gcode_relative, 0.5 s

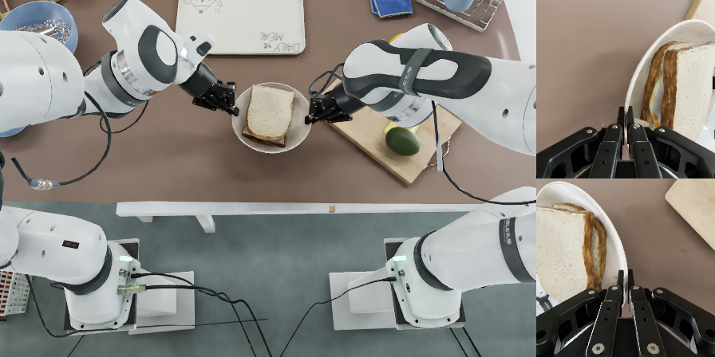R 321 -116 90, 1 57 -82, -6 -82 -57, 6. L 346 71 88, -12 -56 -82, -13 -81 57, 5. Camera -140 7 901, 36 -2 -93, -1 -100 2

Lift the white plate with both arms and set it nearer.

T1 G91 G1 X-20.0 Y-1.9 Z-33.5 A0.0 B0.0 C-0.2 S0.0
T2 G91 G1 X-19.8 Y-2.2 Z-34.0 A0.1 B-0.1 C0.1 S0.0
